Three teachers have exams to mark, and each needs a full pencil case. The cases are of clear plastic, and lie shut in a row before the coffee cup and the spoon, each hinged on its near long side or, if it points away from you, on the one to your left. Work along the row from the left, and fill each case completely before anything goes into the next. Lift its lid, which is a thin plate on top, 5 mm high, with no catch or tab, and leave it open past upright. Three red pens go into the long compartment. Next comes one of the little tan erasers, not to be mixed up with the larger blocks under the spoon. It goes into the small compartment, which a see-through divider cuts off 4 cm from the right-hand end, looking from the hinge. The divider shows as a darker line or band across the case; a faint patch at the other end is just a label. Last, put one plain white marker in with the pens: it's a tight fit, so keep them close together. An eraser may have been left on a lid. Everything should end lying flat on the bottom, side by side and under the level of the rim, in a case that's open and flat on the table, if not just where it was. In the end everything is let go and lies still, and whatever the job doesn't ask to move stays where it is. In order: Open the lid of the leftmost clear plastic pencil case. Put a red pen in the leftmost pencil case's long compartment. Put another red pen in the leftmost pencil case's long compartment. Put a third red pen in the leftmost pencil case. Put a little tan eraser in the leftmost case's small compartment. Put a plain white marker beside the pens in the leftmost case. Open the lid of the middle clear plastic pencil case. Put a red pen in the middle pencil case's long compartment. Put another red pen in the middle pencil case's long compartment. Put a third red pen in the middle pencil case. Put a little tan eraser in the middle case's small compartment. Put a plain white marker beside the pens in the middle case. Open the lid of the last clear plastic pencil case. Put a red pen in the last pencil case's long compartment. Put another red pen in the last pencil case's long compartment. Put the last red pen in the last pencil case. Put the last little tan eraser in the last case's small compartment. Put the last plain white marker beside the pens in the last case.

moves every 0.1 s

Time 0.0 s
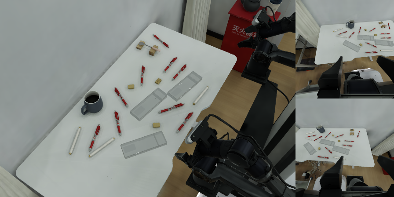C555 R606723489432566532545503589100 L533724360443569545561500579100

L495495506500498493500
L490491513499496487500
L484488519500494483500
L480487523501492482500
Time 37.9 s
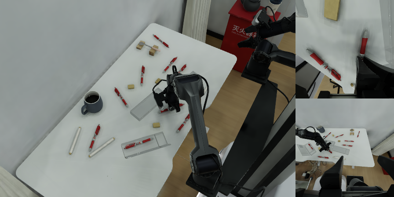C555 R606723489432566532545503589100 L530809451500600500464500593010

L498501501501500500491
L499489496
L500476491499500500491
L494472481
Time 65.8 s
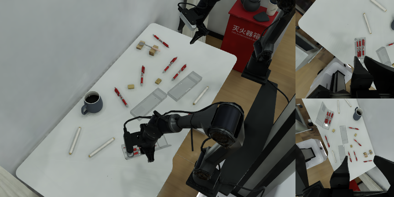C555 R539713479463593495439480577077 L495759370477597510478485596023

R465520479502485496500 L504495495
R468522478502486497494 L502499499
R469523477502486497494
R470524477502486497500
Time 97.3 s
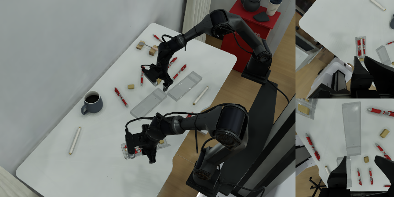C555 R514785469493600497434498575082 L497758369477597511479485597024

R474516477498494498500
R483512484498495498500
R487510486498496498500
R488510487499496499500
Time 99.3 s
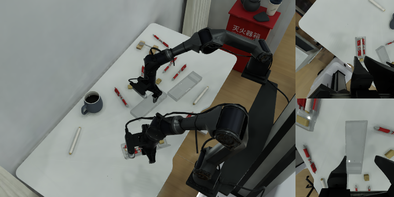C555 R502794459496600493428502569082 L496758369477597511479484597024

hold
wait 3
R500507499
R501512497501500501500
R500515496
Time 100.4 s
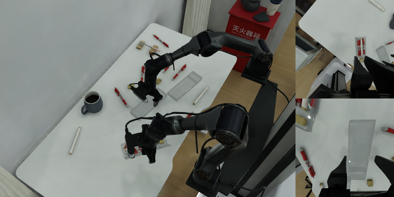C555 R502800456497600494427502568082 L496758369477597511479484597024

R499511500
R498509500
R496505501
R496503501501501503500
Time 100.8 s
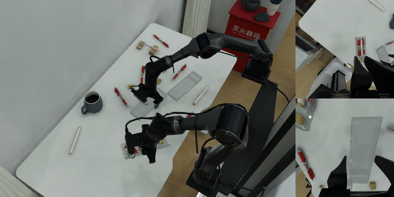C555 R503803456498600494427502568083 L496758369477597511479484597024

R496501502501500503500
R497501502
R499500502
R499500503
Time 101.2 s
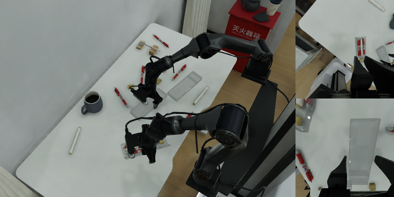C555 R502803456496600494427501568083 L496758369477597511479484597024

R500500502
hold
hold
R499498500
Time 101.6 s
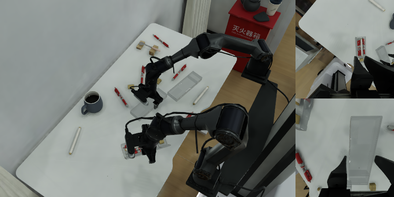C555 R503804456496600495427501568083 L496758369477597511479484597024

R498497500
R499498500
hold
R499499500500500500485
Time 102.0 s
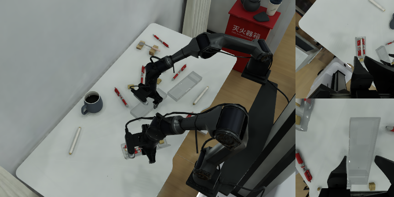C555 R502804456495600495427500568079 L496758369477597511479484597024

R500500500500500500485
R500500500500500500492
hold
hold
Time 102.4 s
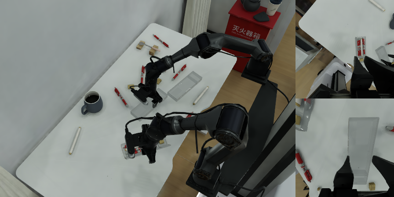C555 R502804456495600495427500568068 L496758369477597511479484597024

hold
R500502501499501498500
R501503503497501496500
R501503502497501497500
R504505502498501497500
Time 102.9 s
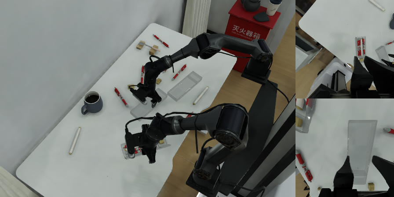C555 R501803456495600494427501568068 L496758369477597511479484597024

R504506503499501497493
R503506503499500498493
R503505503
R503505502
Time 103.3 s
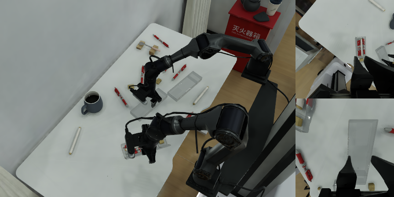C555 R502803456496600493427502568062 L496758369477597511479484597024

R502504502
R502504502
R502504502
R502504502
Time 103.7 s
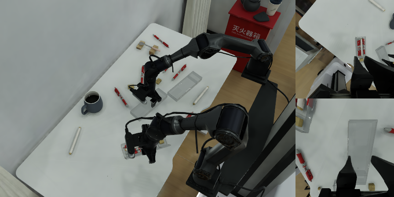C555 R501803456496600492427502568061 L496758369477597511479484597024

R503504501
R502503501
R502503501
R502503501
R502503501
R502503501
R502502501
R502502501
R502502501
R502502501
R502502501
R502502501
R501502501
R502502500
R502502500
R501502500
R501496500
R501491500
R501487500
R501484500
R500483500501500500522
R499482498500500500522
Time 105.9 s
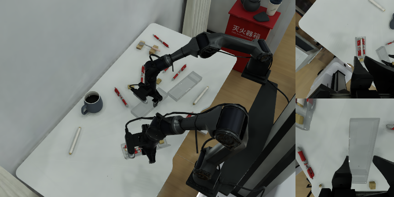C555 R504803457499600493427505568077 L496758369477597511479484597024

R495473503500500502511
R490462507500499504500
R487463505500499506500
R485467501500499506500
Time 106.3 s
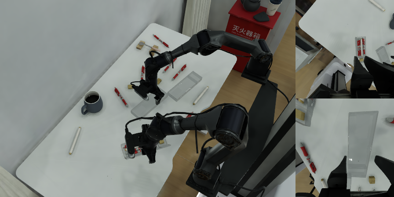C555 R505800460502600493428506570083 L496758369477597511479484597024

R486474497500498506500
R487477495500498506500
R486477495500498506500
R486477495500498506500
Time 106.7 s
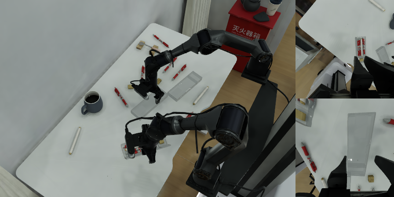C555 R505798460501600493428506569083 L496758369477597511479484597024

R488480496500499505500
R490486497500499504500
R494492497
R498497497
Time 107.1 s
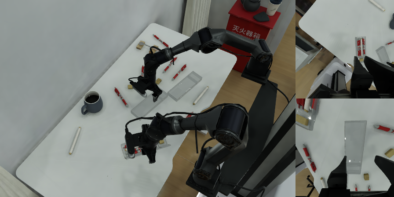C555 R502794460497600493428503569083 L496758369477597511479484597024

R500499497
R500500498
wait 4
R502509498
R502515496501501501500
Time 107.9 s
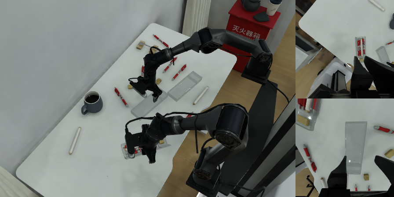C555 R502794459497600493427502569083 L496758369477597511479484597024

R503519495
R505522495
R506522497501501500500
R506519499
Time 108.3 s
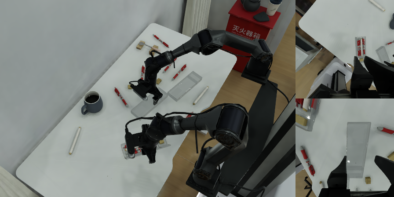C555 R502797458495600494427501568083 L496758369477597511479484597024

R505518499
R504517499
R504518498
R503518498
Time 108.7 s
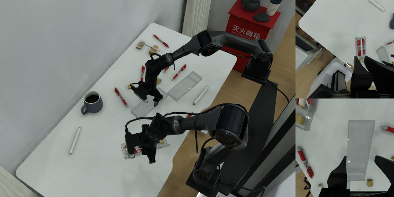C555 R503801457495600494427501568083 L496758369477597511479484597024

R502515498
R501511499
R500508499
R500507500
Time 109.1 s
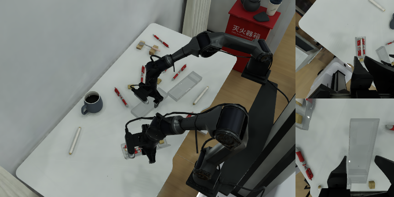C555 R503803457496600494427501568083 L496758369477597511479484597024

R500506500
R500506500
R500507500
R500505500
R500503500
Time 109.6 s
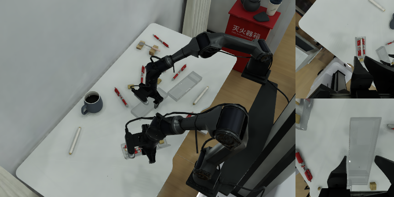C555 R503804457496600494427501569083 L496758369477597511479484597024

hold
R500500500500500501485
R501500500500500500485
R501501500500500500492
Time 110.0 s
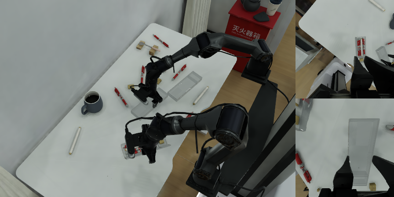C555 R502804457495600494427500569069 L496758369477597511479484597024

R503501500
R503501500
R502500500
R502501500499500498500
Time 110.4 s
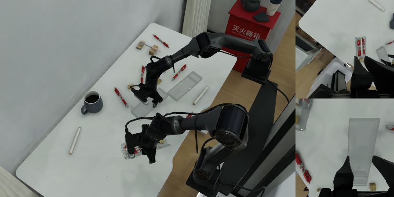C555 R503804457495600494427500569068 L496758369477597511479484597024

R503503501498500496500
R503503501498500496500
R502503501498501497500
R501503501498501498493
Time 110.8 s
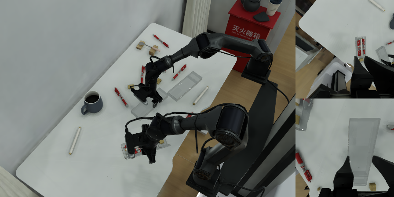C555 R503804457496600494427501569067 L496758369477597511479484597024

R501503501498501499493
R502503501499500499495
R502503500499500499495
R502503500499500499495
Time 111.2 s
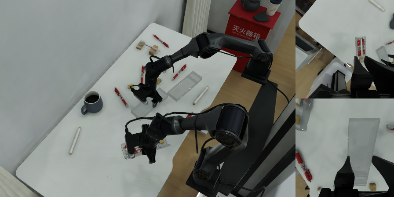C555 R503804457496600493427502569066 L496758369477597511479484597024

R501502500499500499505
R501502500
R501502500
R501502500
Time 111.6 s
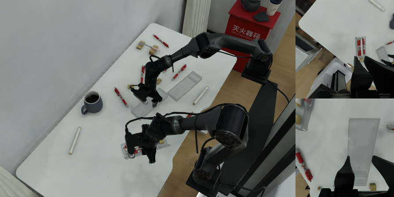C555 R503804457497600493427503569066 L496758369477597511479484597024

R501502500
R501502500
R501502500
R501502500
R501502500
R501502501
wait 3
R499496498506501506500
R498492497511501512500
R498488497516501517500
R498486496518499519500
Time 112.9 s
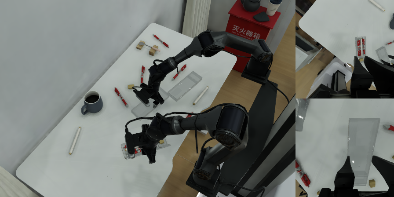C555 R503803456489599501429491570066 L496758369477597511479484597024

R497485496518499520500
R497485496518499520500
R497486496518499520500
R497486497518499520500
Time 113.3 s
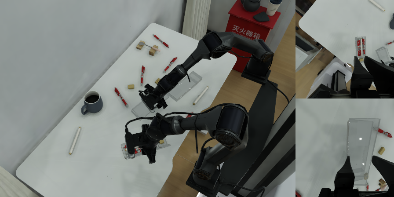C555 R504800455467591525435459564066 L496758369477597511479484597024

R498488496518499520500
R498490496518499520500
R498489495518499520500
R499490494517499520500
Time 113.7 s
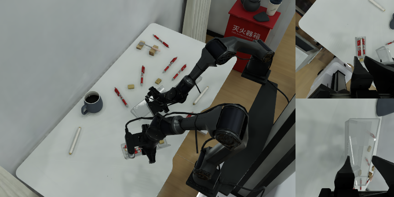C555 R504798454450575542446434552066 L496758369477597511479484597024

R499490493516499519500
R499490492516499519500
R498492493511499514500
R497493494505498508500
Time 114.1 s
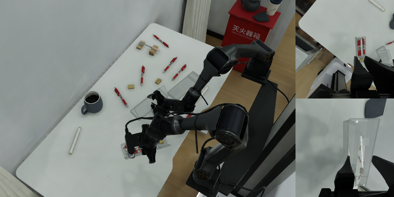C555 R505797453438558553458418540066 L496758369477597511479484597024

R496495495501498504500
R496495496
R496495496
R496495496
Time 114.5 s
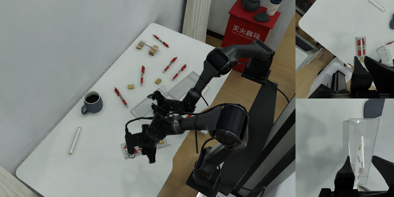C555 R505797453437556554459417539066 L496758369477597511479484597024

R497496496
R497496496
R498496497
R498497497
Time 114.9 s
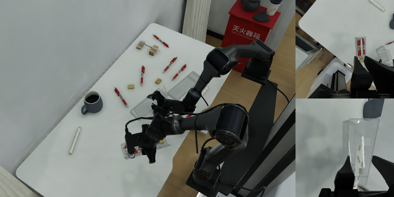C555 R505797453437556553459417538066 L496758369477597511479484597024

R498497497
R498497498
R499497498
R499497498
R499498498
R499498498
R499498499
R499498499
R499498499
hold
